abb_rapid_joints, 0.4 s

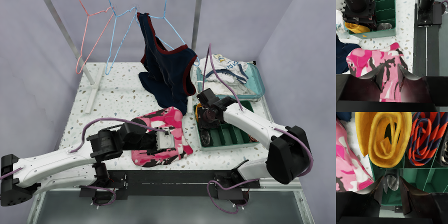R joints 31 83 56 -47 7 24, 236 -172 87, 30 3 -95, 10 -100 0, 35. L joints -66 55 43 -19 12 19, 111 13 202, 17 -85 -50, -98 -9 -17, 30. Camera -107 12 854, 48 0 -87, 0 -100 0
T_ROB_R: MoveAbsJ [30.7,82.9,55.8,-46.7,7.5,24.2], vmax, fine, tool0;
T_ROB_R: g_MoveTo 34.9;
T_ROB_L: MoveAbsJ [-65.5,54.6,43.3,-19.3,11.6,18.8], vmax, fine, tool0;
T_ROB_L: g_MoveTo 30.5;

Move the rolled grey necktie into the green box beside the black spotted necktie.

T_ROB_R: MoveAbsJ [31.0,85.3,52.9,-41.9,7.6,24.6], vmax, fine, tool0;
T_ROB_R: g_MoveTo 34.3;
T_ROB_L: g_MoveTo 30.3;
